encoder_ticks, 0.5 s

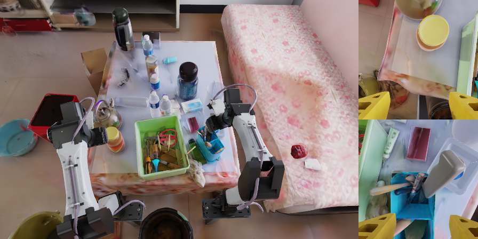R joints 1 84 73 -56 -11 -21, 335 -197 229, 36 20 -91, 41 -91 -4, 49. L joints 18 65 76 -77 1 3, 224 305 302, 39 11 -91, 25 -97 -1, 56. Camera -134 -1 998, 54 -3 -84, -2 -100 2
2058,3009,2875,1408,1925,1813,49,2255,2785,2909,1171,2065,2087,56

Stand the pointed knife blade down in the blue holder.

2042,3009,3092,1193,1920,1798,50,2255,2785,2909,1171,2065,2087,57
